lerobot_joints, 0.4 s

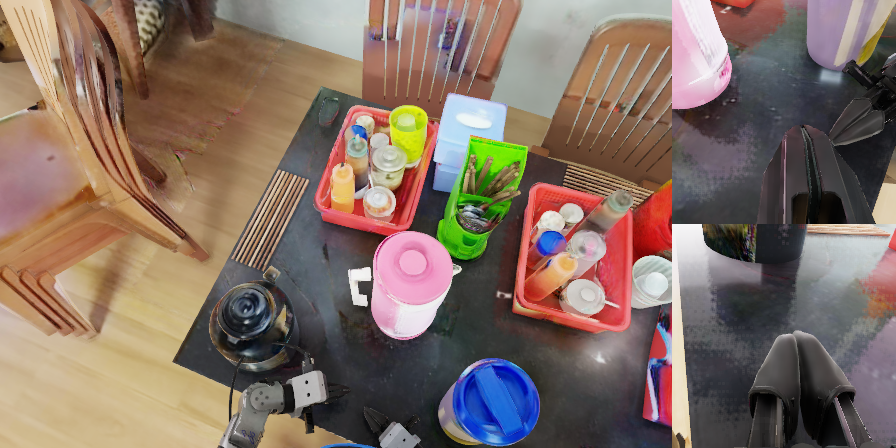R joints 20 -9 11 6 -14 -34 29, 168 -34 42, 68 71 -20, 73 -67 13, 0. L joints -4 26 -13 -18 -2 16 -59, 197 13 105, 20 -90 -39, -98 -21 -1, 0. Camera 59 16 1079, 44 2 -90, 3 -100 -1
{"right_j1.pos": 19.9, "right_j2.pos": -8.7, "right_j3.pos": 10.9, "right_j4.pos": 6.2, "right_j5.pos": -14.2, "right_j6.pos": -33.8, "right_j7.pos": 29.3, "right_grip.pos": 0, "left_j1.pos": -4.0, "left_j2.pos": 26.2, "left_j3.pos": -13.1, "left_j4.pos": -18.4, "left_j5.pos": -1.6, "left_j6.pos": 15.9, "left_j7.pos": -59.1, "left_grip.pos": 0}

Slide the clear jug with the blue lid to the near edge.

{"right_j1.pos": 32.1, "right_j2.pos": -14.0, "right_j3.pos": 6.7, "right_j4.pos": 5.2, "right_j5.pos": -4.1, "right_j6.pos": -40.1, "right_j7.pos": 31.0, "right_grip.pos": 0, "left_j1.pos": -12.4, "left_j2.pos": 21.8, "left_j3.pos": -21.2, "left_j4.pos": -14.0, "left_j5.pos": 3.3, "left_j6.pos": 18.1, "left_j7.pos": -57.8, "left_grip.pos": 0}
